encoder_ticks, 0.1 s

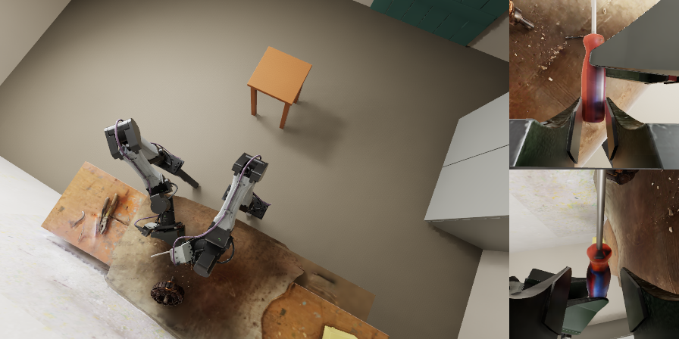R joints 50 88 28 49 16 95, 283 91 232, 81 55 -19, -18 -8 -98, 59. L joints 1 66 49 -40 41 32, 258 137 232, 42 -65 -63, -74 -65 17, 26. Camera 99 328 1278, -21 -11 -97, -45 89 0
2619,3050,2362,2609,2226,3130,59,2063,2798,2611,1588,2517,2416,26

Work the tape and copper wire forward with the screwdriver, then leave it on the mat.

2626,2807,2251,2457,2231,3107,59,2063,2798,2611,1588,2517,2416,0
